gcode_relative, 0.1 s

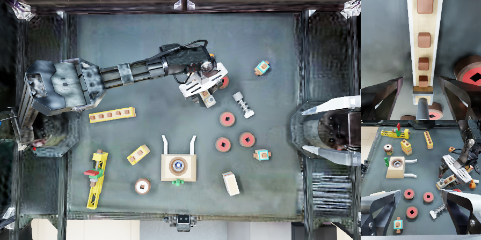R -3 -256 308, 0 78 -63, 100 1 1, 61. L 117 -70 20, -23 -11 -97, 52 -85 -2, 53. Camera -1 1 700, 4 2 -100, 1 -100 -2

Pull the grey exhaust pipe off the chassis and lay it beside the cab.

T2 G91 G1 X0.0 Y0.0 Z0.0 A0.0 B0.1 C0.1 S50.5
